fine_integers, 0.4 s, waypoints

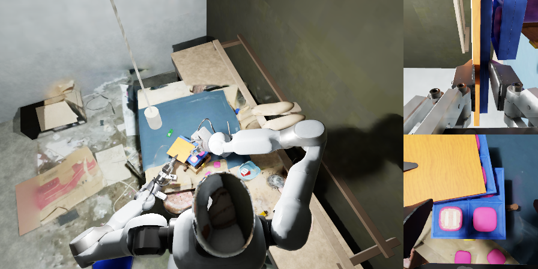R 486 71 223, 41 36 -84, 72 -69 6, 98. L 457 185 149, 83 -56 4, 3 -3 -100, 16. Camera -86 40 1342, 50 0 -87, -3 -100 -2
48623,7126,22271,-26204,-11430,-8057,9840,45733,18543,14883,-8541,15852,-16646,1629

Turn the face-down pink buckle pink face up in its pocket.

48628,7117,22246,-26203,-11425,-8036,9840,48027,22137,15225,-9410,14822,-15585,0
